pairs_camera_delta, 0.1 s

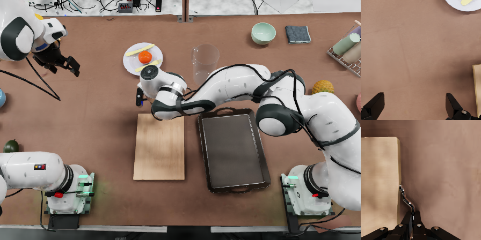R -103 -48 1106, 2 36 93, -2 -93 36, 7. L -444 -184 837, 1 36 93, 99 15 -7, 89. Camera 1026, -2 -36 -93

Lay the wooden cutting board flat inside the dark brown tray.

R: position x=+1 y=-25 z=-17 rotation rx=+1.4 ry=+0.1 rz=+0.5 grip=-7 | L: position x=+0 y=+0 z=+0 grip=+1
